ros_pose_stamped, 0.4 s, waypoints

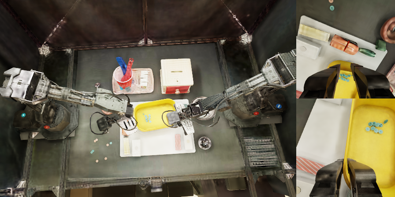R -76 -91 51, -12 54 -83, 97 26 2, 5. L -58 107 100, 1 3 -100, 93 37 2, 19. Camera -289 27 976, 36 -2 -93, -6 -100 -1
right_pose: {position: {x: -0.0756, y: -0.0915, z: 0.0513}, orientation: {x: -0.580, y: -0.761, z: -0.186, w: 0.224}}
right_gripper: {position: 0.0052}
left_pose: {position: {x: -0.0578, y: 0.1074, z: 0.1003}, orientation: {x: -0.560, y: -0.828, z: -0.017, w: 0.004}}
left_gripper: {position: 0.0192}

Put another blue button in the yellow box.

right_gripper: {position: 0.0000}
left_pose: {position: {x: -0.1111, y: 0.1751, z: 0.0928}, orientation: {x: -0.596, y: -0.803, z: -0.013, w: 0.003}}
left_gripper: {position: 0.0191}
